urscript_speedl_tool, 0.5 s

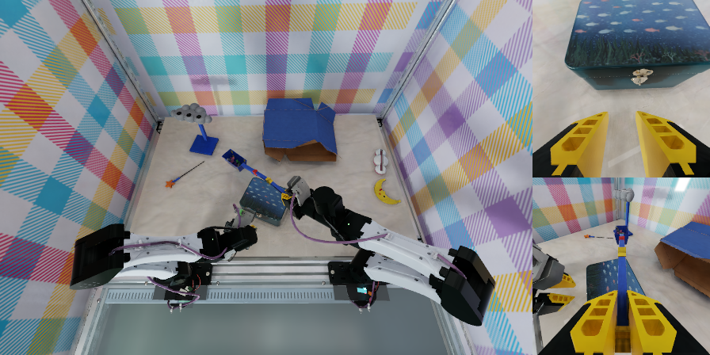R 56 684 335, -68 39 62, 67 -3 75, 11. L -85 804 267, 28 71 65, 91 2 -42, 35. Camera 850, -1 86 51, 100 2 0

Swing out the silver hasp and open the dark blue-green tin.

speedl(in_tool([0.000, 0.000, 0.000, 0.00, 0.00, 0.00]), a=5) # right
rq_move(255) # right
speedl(in_tool([0.004, 0.018, 0.025, 0.03, -0.03, 0.02]), a=5) # left
rq_move(162) # left
